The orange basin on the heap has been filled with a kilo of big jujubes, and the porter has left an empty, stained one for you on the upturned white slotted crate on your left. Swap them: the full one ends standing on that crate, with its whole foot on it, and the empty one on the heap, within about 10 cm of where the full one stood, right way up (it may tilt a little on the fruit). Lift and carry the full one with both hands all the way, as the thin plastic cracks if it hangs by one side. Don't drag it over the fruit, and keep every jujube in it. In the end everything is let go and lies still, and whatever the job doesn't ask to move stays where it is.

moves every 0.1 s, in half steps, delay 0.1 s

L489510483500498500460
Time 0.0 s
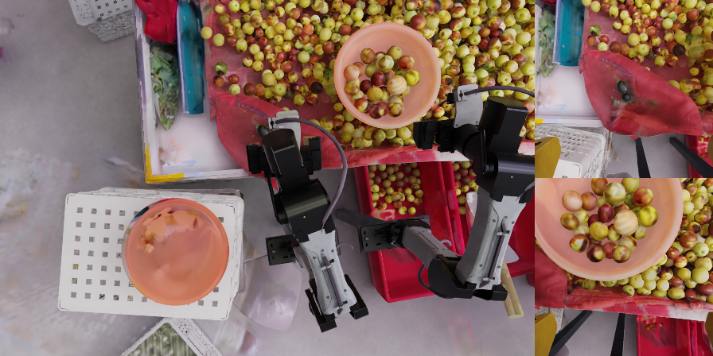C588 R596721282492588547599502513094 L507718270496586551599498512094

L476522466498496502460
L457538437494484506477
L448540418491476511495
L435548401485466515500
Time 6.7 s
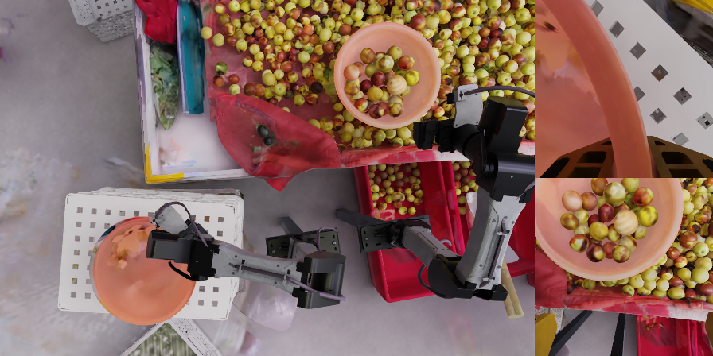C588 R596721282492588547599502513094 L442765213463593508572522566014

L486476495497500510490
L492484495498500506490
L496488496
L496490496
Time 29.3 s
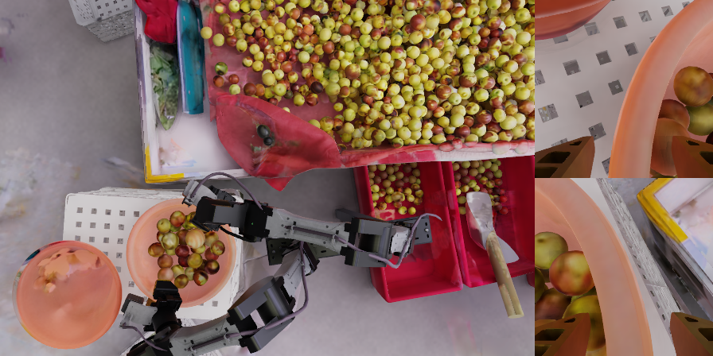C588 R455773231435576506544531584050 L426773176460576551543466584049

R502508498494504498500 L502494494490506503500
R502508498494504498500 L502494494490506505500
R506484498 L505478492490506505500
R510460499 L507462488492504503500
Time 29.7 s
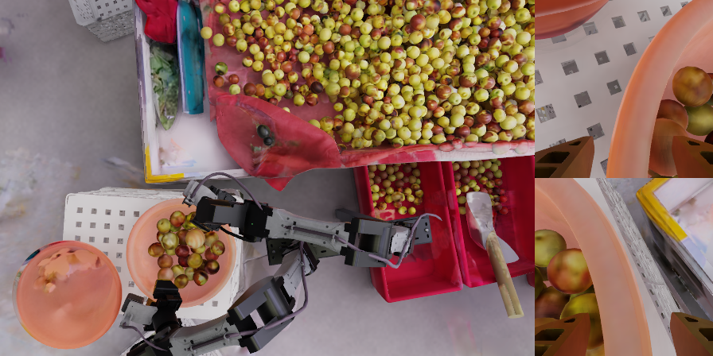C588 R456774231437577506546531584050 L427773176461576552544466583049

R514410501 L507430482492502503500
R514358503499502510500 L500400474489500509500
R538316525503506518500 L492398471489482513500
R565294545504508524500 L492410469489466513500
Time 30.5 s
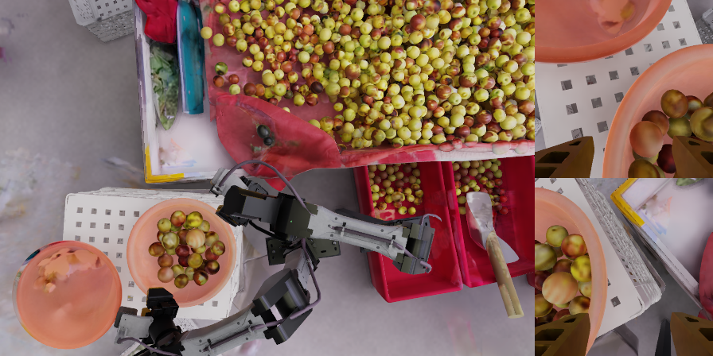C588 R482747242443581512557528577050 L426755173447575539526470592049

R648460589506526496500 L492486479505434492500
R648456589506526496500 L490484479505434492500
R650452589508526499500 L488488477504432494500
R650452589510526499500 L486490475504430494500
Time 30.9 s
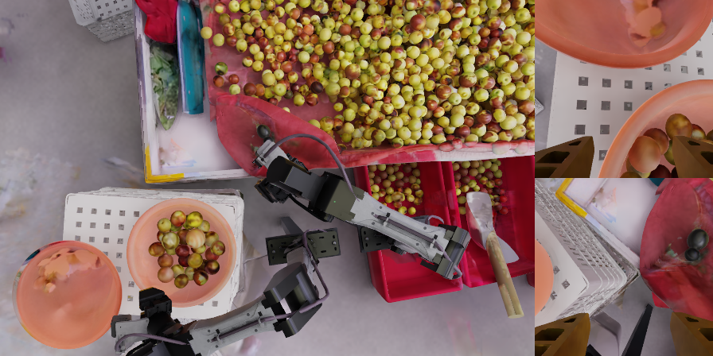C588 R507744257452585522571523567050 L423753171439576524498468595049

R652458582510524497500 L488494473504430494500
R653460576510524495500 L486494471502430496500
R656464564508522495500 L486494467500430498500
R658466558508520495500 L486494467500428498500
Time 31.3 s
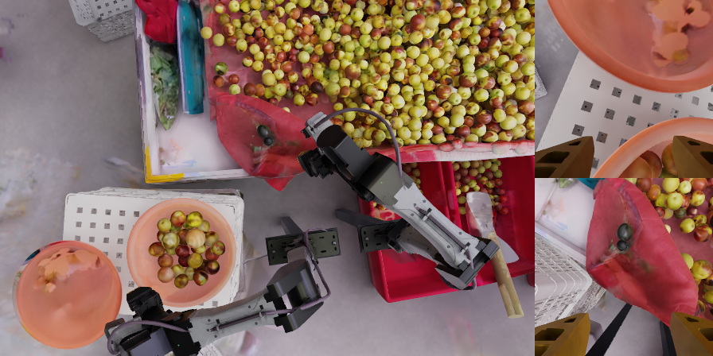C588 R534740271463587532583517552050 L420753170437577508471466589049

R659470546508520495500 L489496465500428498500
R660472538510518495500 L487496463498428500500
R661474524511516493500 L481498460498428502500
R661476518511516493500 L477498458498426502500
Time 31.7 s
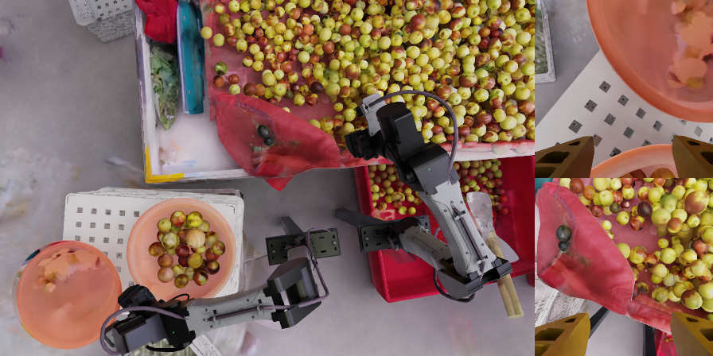C588 R563738280474589539593511536050 L419754169439579491445466576049

R660478508511514493500 L473496458496430502500
R660482502511512493500 L473492458496432504500
R655484491509508493500 L475492460494440504500
R647484487508502495500 L475492460494446504500
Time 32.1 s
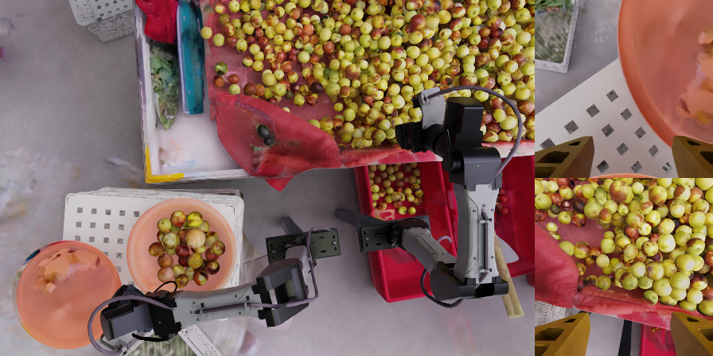C588 R593738282486590542598505520050 L415756167445580476426466558049

R623482487510494497500 L473494462494458504500
R605480496512490499500 L469494462494468506500
R574474503514486499500 L478492468494478506500
R556468508516486499500 L488492475492484503500
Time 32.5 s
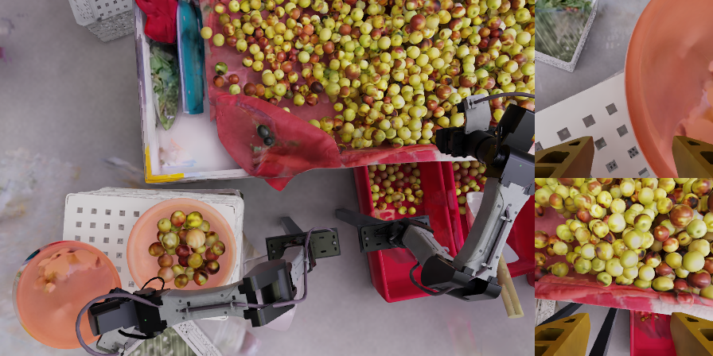C588 R614740279489591541599505516050 L411757164449580468419466547049

R527466510516486499500 L494488479492488503500
R509466511516490499500 L493488481492490503500
R499468510514492501500 L493488481494490502500
R501468508514496501500 L493490481494490502500
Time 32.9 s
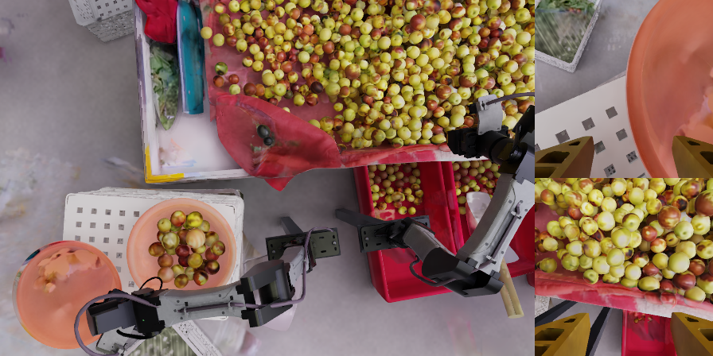C588 R617740279487590542598504521050 L411756163449579467418466545049

R501468508512498501500 L495492486494492502500
R501468508512498501500 L499498490496496502500
R502474506510498501500 L500498494
R500486504506500500500
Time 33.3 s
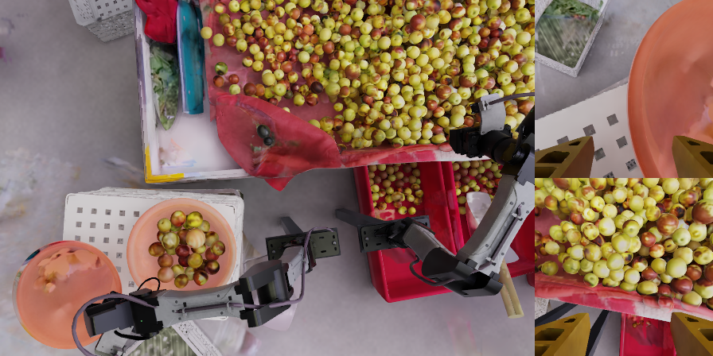C588 R617736280487588545598504522050 L411756162450578463416467544049

R498492502
R498494500
R500494500
R500496500
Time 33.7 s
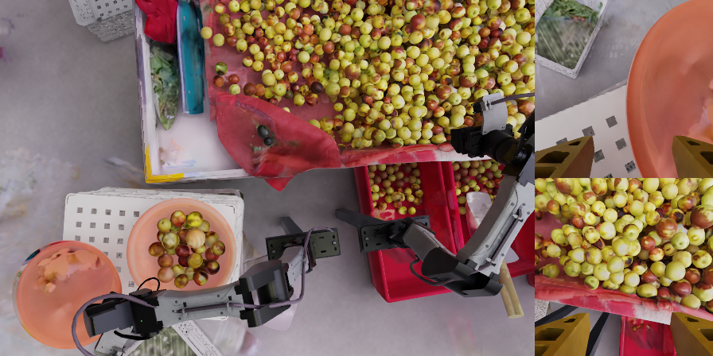C588 R617736280486588546597504522050 L410755162449578463417466544049

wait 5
L502502502
hold
hold
L492518493
L481532487
L470556478
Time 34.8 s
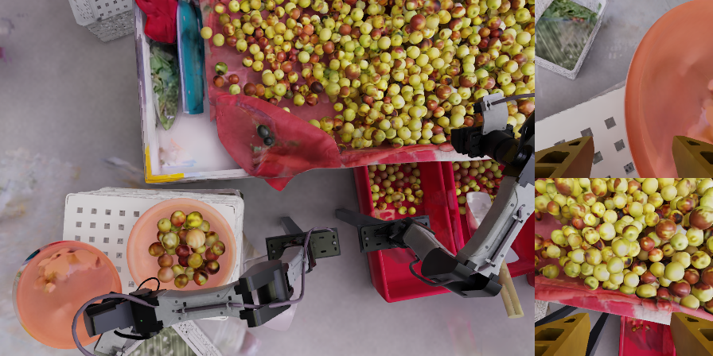C588 R617735280486588546598504522050 L409755161447576463418464544049

L464582469503500492500
L466588465503500492500
L466574467502500494500
L470546476502500498495
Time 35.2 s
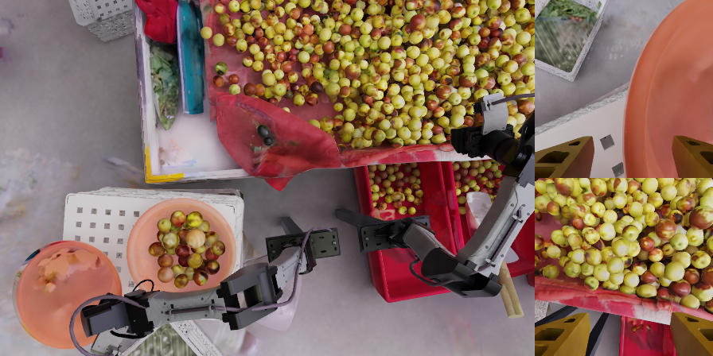C588 R617735280486588546598504522050 L404768157450578463416467544049

L473528480502500500495
L477508484502500504490
L481494489500500506492
L483492489500500504488
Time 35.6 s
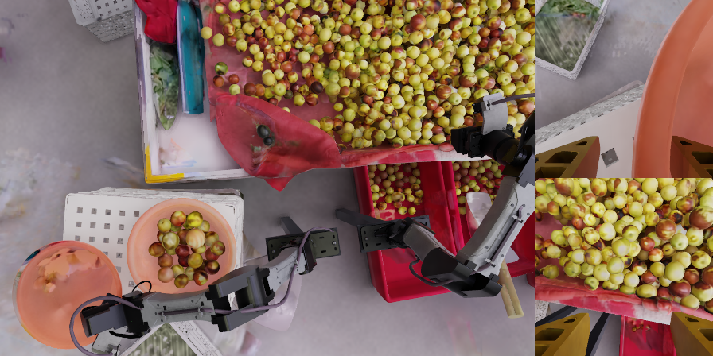C588 R617735280486588546598504522050 L402773156451579463416468544038

L485494491500500504492
L487494491500500504488
L489496491502500502491
L491498491502500502474
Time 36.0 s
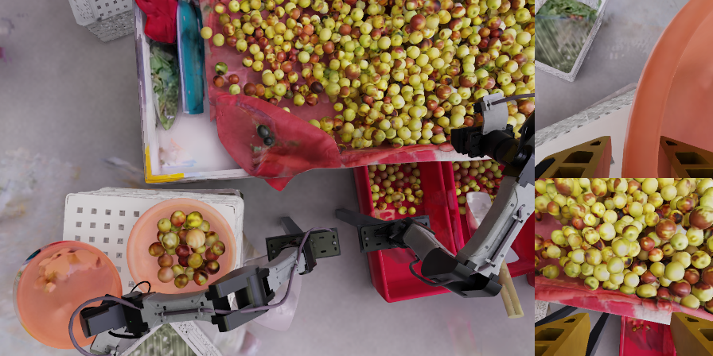C588 R617735280486588546598504522050 L401772155449578463417467544022

L496502494502500500478
L500502496500500498485
L500502498500500498485
L502488498500500498485
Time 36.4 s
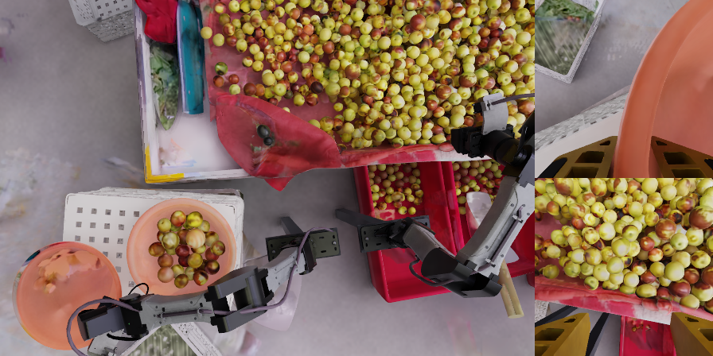C588 R617736280487588546598503522050 L400772155449578463417466544016

L502478498
L502450500
L498426500
L492416499498500506490
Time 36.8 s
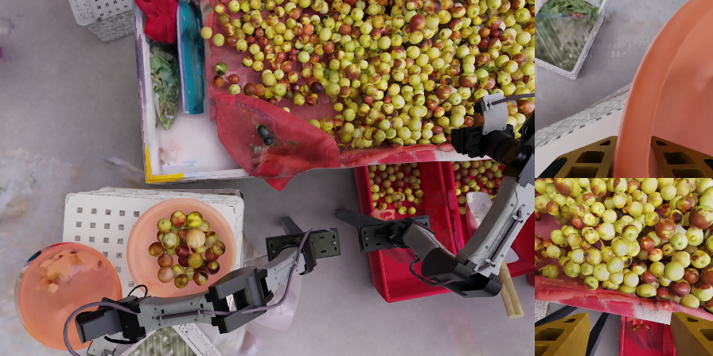C588 R617736280487588546598503522050 L402768155453581465415471544016

L486412499497498512490
L488434499497498512490
L492456499499498510490
L496468500499498508490
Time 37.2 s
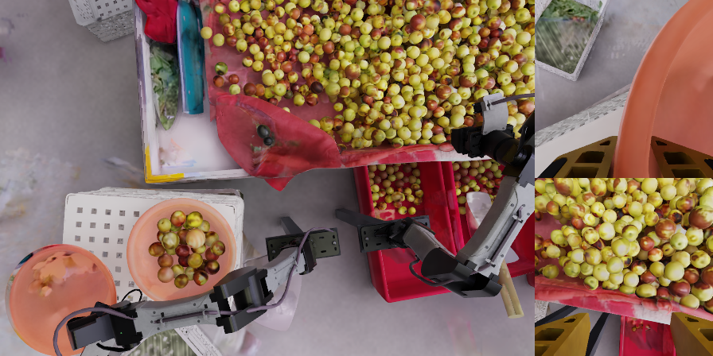C588 R617736280487588546598503522050 L401761154452580464416469545016

L496470500499498508490
L494470500499498508490
L494470500499498508490
L496474502499498508490
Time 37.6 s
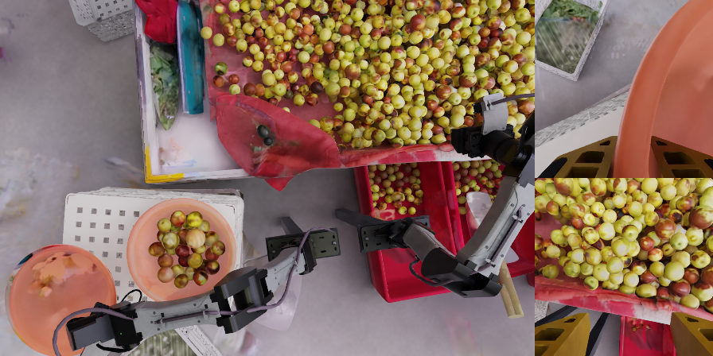C588 R617736280487588546598503522050 L400760154451580464416469545015

L498480502500498506490
L500484502
L500484502
L500484502
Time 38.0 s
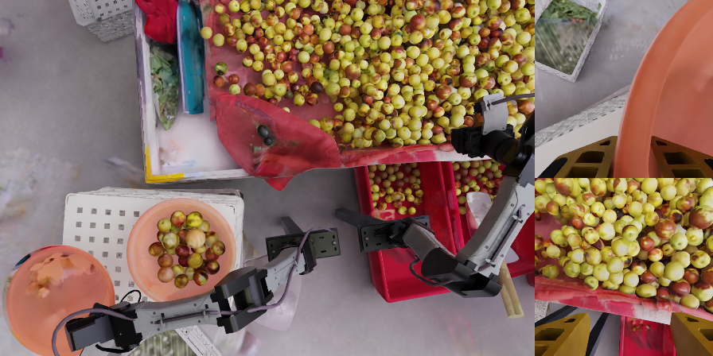C588 R617736280487588546598503522050 L400760154451579464416468544015

L500484502
L500484502
L500484502
L500486502
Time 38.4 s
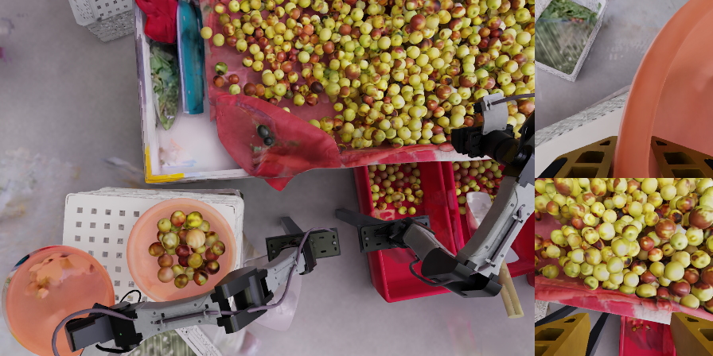C588 R617736280487588546598503522050 L400759154451579464416468544015

L500490502
hold
hold
hold
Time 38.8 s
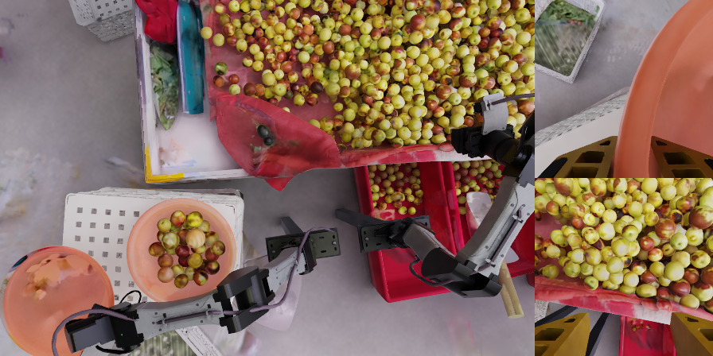C588 R617736280487588546598503522050 L400757154450578463416467544015

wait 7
L500484504
L500462506
L496434530
L488420551500502502490
L482430601500506502490
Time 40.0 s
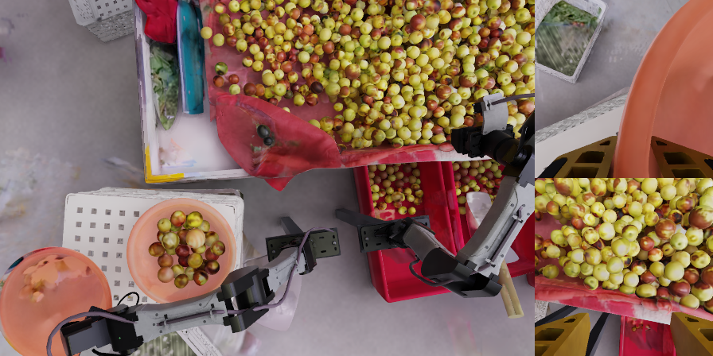C588 R617736280487588546598503522050 L401747157450578463416467544015

L478448633500510502490
L484480655500514496490
L490498662500516496490
L496514660500520494490
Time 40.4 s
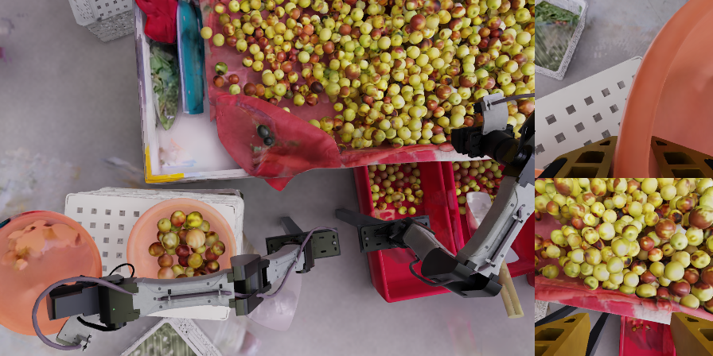C588 R617736280487588546598503522050 L398736183444576468423465553015

L502524659498524494490
L510522659498532494490
L518522658498538494490
L530522659497544492490
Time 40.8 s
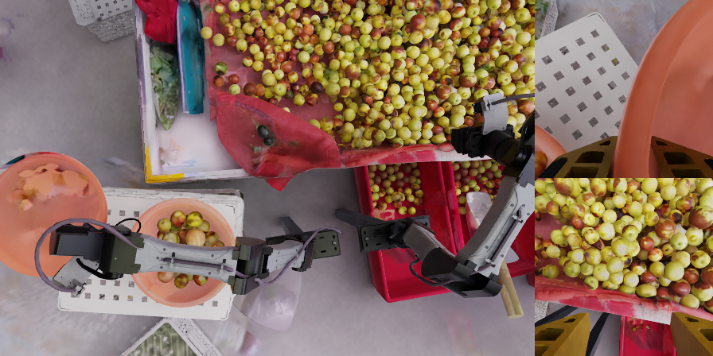C588 R617736280487588546598503522050 L398736211439577479433465566015

L540518659497548492490
L552512660496554494490
L560510661498556494490
L573512658496558494490
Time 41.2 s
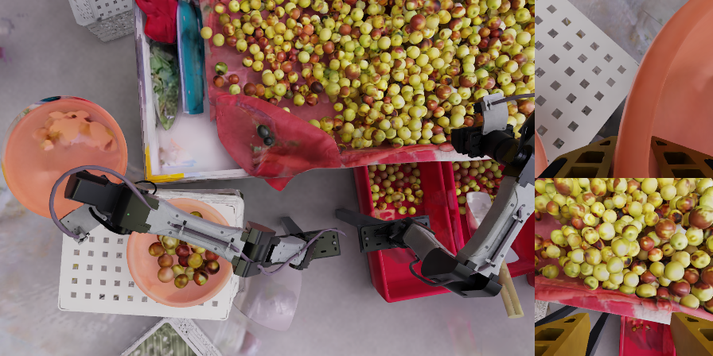C588 R617736280487588546598503522050 L404736238436577494453466581015

L579516658497560492490
L591522653497560492490
L597524648497560492490
L610524641497560490490
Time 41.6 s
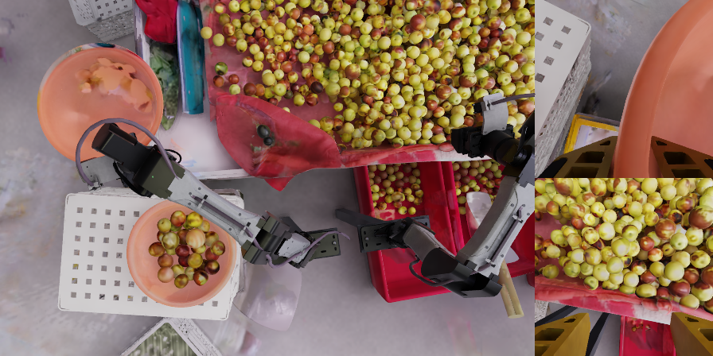C588 R617735280487588546598503522050 L417736265437576513479467592015

L616524635497562492490
L625524628497562492490
L631528622495562492490
L640530613495562492490
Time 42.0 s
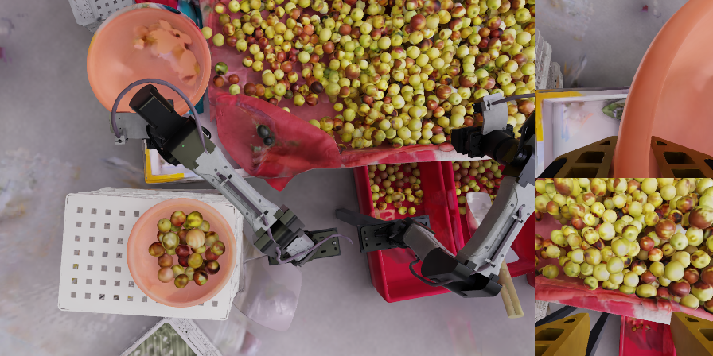C588 R617736280487588546598503522050 L435737287444577531508468594015

L646532607495564492490
L655534596495564492490
L658534588495564492490
L665536574495564492490
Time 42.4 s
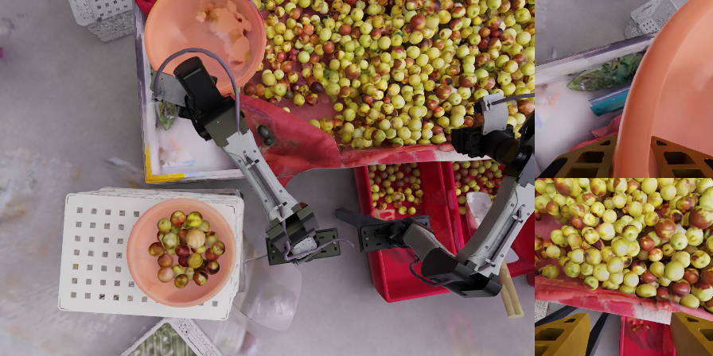C588 R617735280487588546598503522050 L458739305457578546537469588015

L668538567495564492490
L674540555495564492490
L677540547495564492490
L680540529493560491490
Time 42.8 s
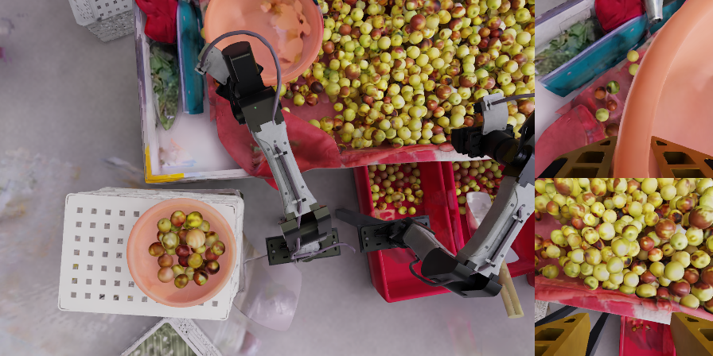C588 R617735280487588546598503522050 L484742317474578556562469572015

L683540518493556491490
L683538496495548492490
L682538481494542494490
L675544461492530493490
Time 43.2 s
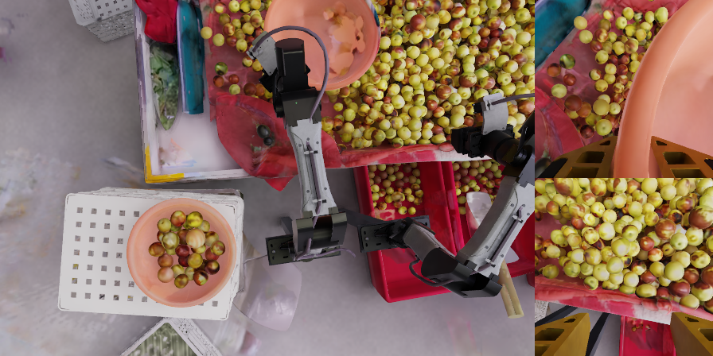C588 R617735280487588546598503522050 L514746320491579561579469553015

L666550448494520494490
L641566438492508495490
L619578433492500497490
L585590440492494497490
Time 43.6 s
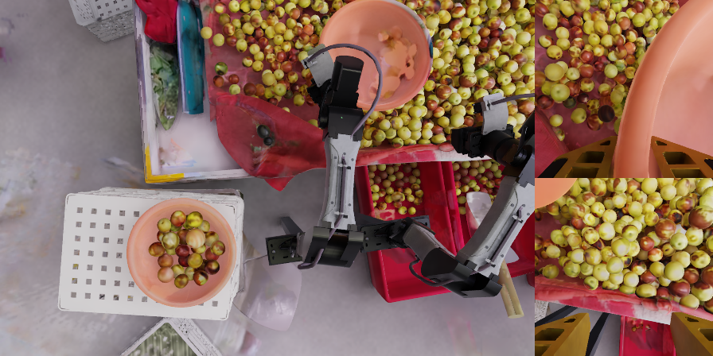C588 R617735280487588546598503522050 L542752313501578562584466542015

L560598446490492499490
L531598460490492499490
L512594471492492501490
L501578480492494501490
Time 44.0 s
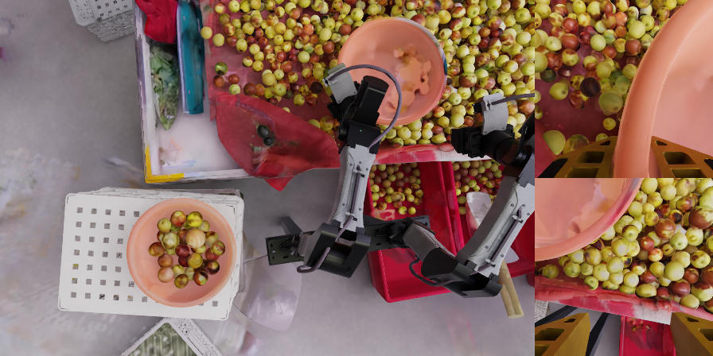C588 R617735280487588546598503522050 L551763308501578562583465543015

L499568482490496503490
L499554484490498503490
L499548484490500503490
L499546484488500503490
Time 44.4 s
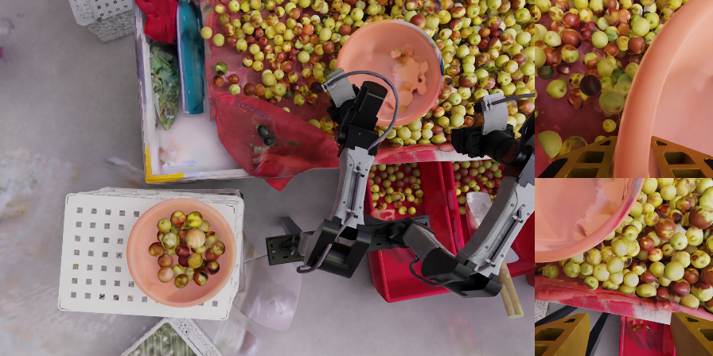C588 R617735280487588546598503522050 L551766307499577563582464544015

L499544486488500503490
L501542486488500503490
L501542486488500503490
L501540488488500503490
L499532490490500503490
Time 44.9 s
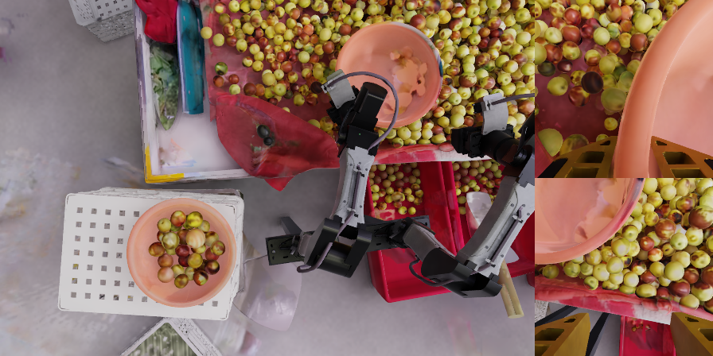C588 R617735280487588546598503522050 L551769306499579561582466545015

L498518494
L498506496
L500504496
L500504496
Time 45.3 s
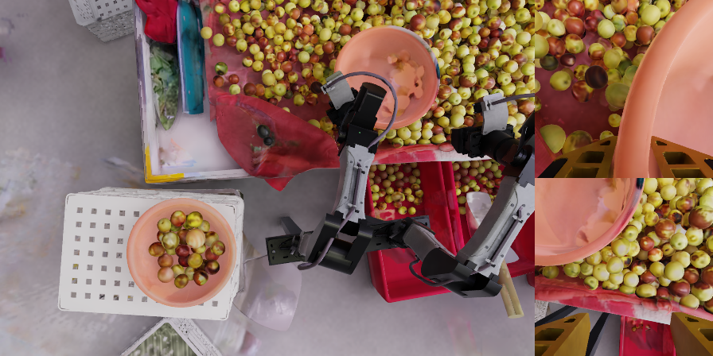C588 R617735280487588546598503522050 L551771306498580560582467546015

L500504498
L500504498
L500504498
L500504498
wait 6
L500502498500502500535
L500502498500502500535
L500500500500502500524
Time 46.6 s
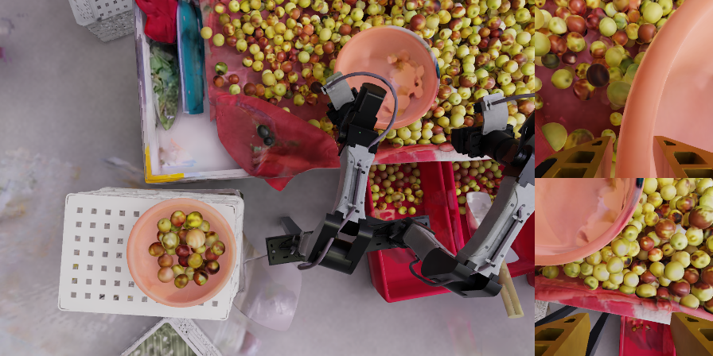C588 R617735280487588546598503522050 L551772305498581559583468546049

hold
L498498502
L498496502
L498480496
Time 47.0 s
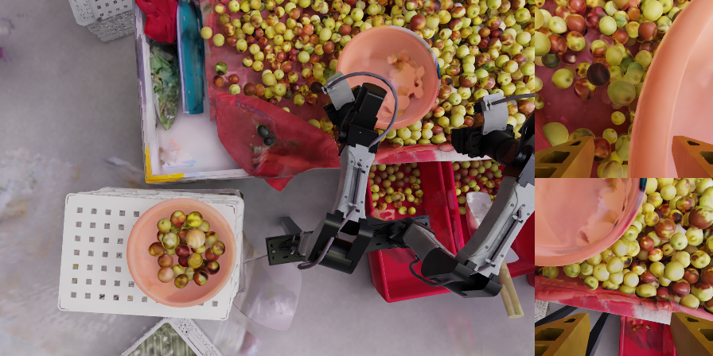C588 R617735280487588546598503522050 L551772305498581559583469546049

L501462490
L501428482
L505388484510498495500
L512360495519498491500
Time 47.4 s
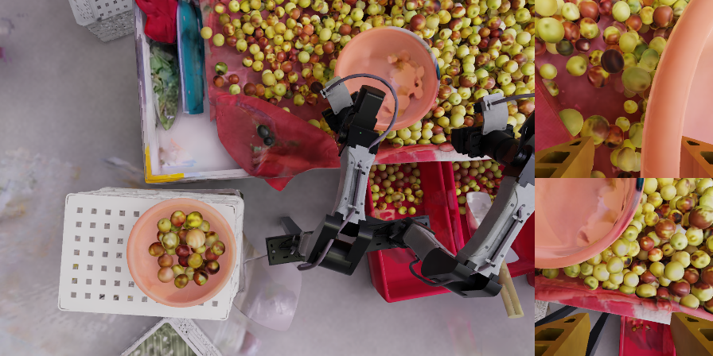C588 R617735280487588546598503522050 L549770299496586552584475548049

L514358499521498492500
L508384499519498493500
L506408498514496495500
L502432502512496495500
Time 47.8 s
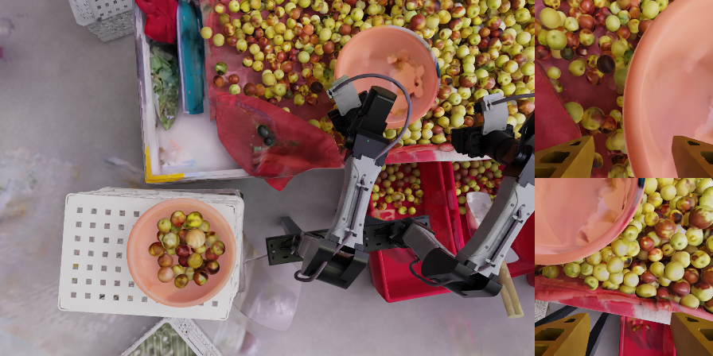C588 R617735280487588546598503522050 L551756297498584554584472546049

L502446506514496495500
L499454508514496495500
L499456508512496495500
L499458508512496495500
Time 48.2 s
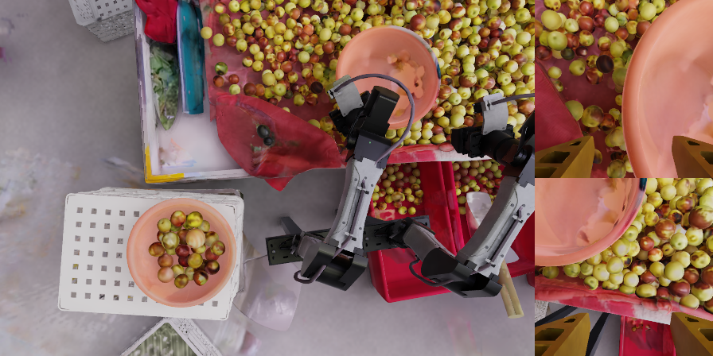C588 R617735280487588546598503522050 L551754297498584555584472546049

L499458508512496495500
L500462506510496497500
L500474506508496499500
L498490502
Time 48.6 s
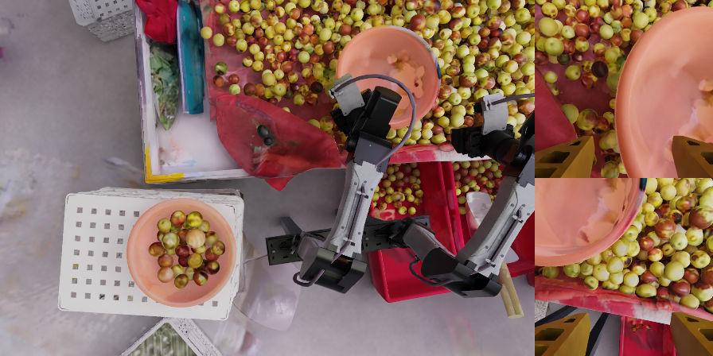C588 R617735280487588546598503522050 L551749298499580559583467545049

hold
hold
hold
hold
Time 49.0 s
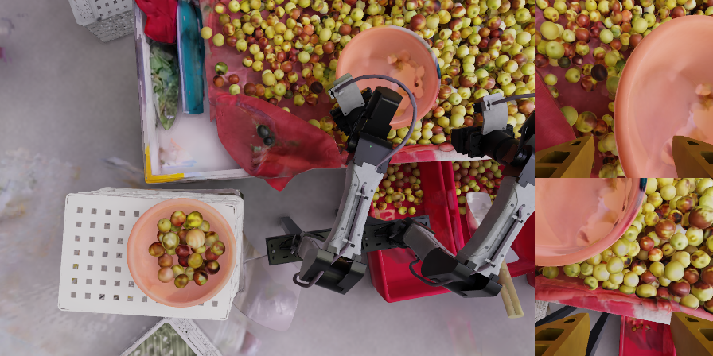C588 R617735280487588546598503522050 L551749298498580560583467546049

hold
hold
hold
hold
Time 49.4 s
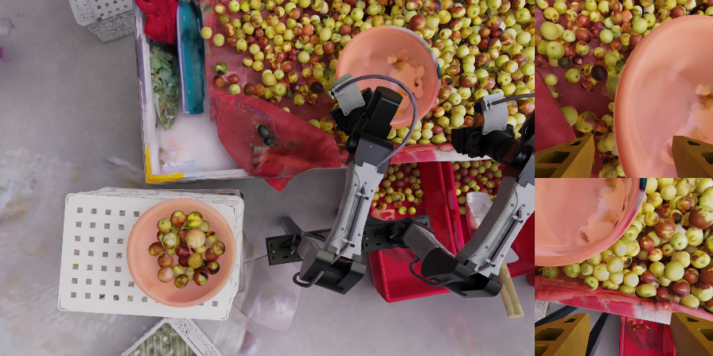C588 R617735280487588546598503522050 L551749298498580560583467546049

hold
hold
hold
hold
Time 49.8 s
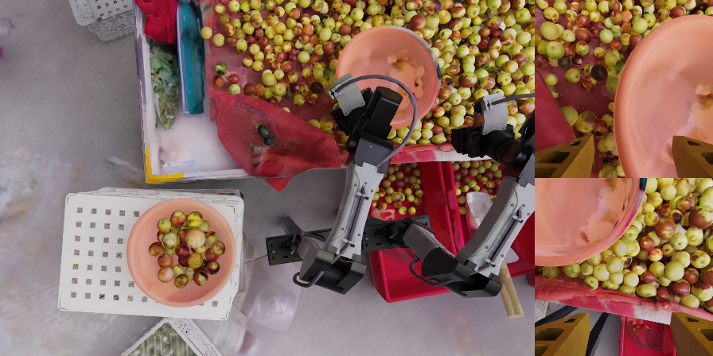C588 R617735280487588546598503522050 L551749298498580560583467546049

hold
hold
hold
hold
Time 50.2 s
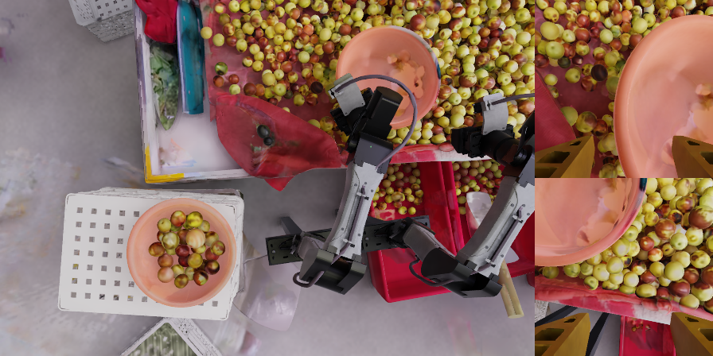C588 R617735280487588546598503522050 L551749298498580560583467546049

done
